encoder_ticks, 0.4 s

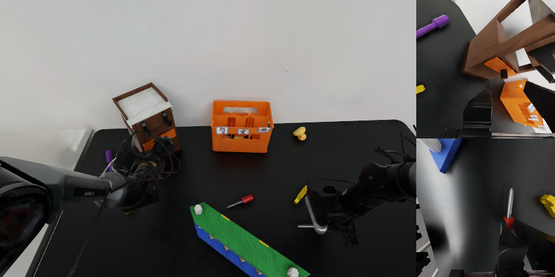R joints 7 101 -35 20 27 -102, 229 -242 32, -2 15 -99, 100 -1 -2, 16. L joints -25 107 -39 -41 -39 -38, 419 195 129, 87 1 -50, 41 -57 71, 67. Camera 27 36 628, 65 3 -76, -1 -100 -4
2123,3199,1655,2274,2350,883,16,1766,3263,1609,1585,1608,1612,67

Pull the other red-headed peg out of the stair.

2123,3235,1651,2299,2306,855,12,1766,3263,1609,1585,1608,1612,68
